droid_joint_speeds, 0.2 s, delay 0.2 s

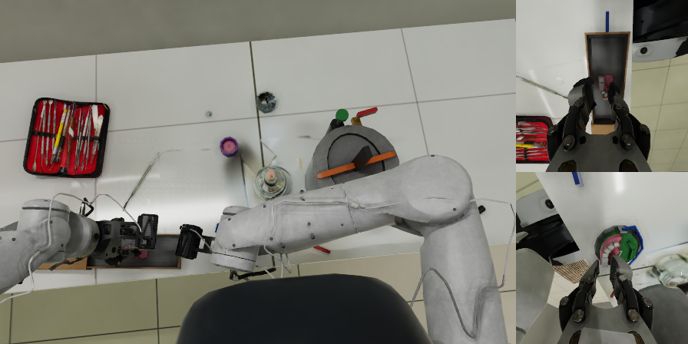R joints 1 -82 -22 -102 -5 24 67, 268 44 43, 3 6 -100, 96 -28 1, 20. L joints -37 -26 66 -113 48 -36 -10, 294 268 68, -4 -38 -93, -99 11 0, 22. Camera 188 6 993, 26 -3 -97, -10 -100 0

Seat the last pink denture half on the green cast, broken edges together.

[0.26, 0.17, 0.20, -0.30, 0.15, 0.04, 0.22, 0.84, 0.00, -0.02, 0.00, 0.00, -0.01, 0.01, -0.01, 0.82]
